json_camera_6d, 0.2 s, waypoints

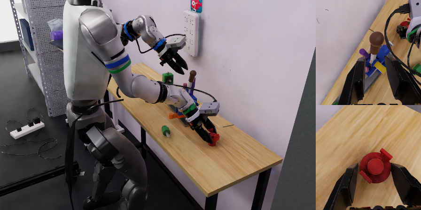R 183 107 957, 65 75 10, -40 45 -80, 49. L 93 -127 1019, 70 69 14, -46 60 -65, 28. Camera 585, 0 -88 -48
{"right": {"position": [0.183, 0.107, 0.957], "rotation": [0.646, -0.475, -0.597, -0.402, 0.454, -0.795], "gripper": 0.049}, "left": {"position": [0.093, -0.127, 1.019], "rotation": [0.539, -0.391, -0.747, -0.462, 0.604, -0.649], "gripper": 0.028}}

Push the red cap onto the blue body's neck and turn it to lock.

{"right": {"position": [0.184, 0.108, 0.955], "rotation": [0.645, -0.480, -0.595, -0.404, 0.447, -0.798], "gripper": 0.008}, "left": {"position": [0.093, -0.127, 1.019], "rotation": [0.539, -0.390, -0.747, -0.464, 0.603, -0.649], "gripper": 0.028}}
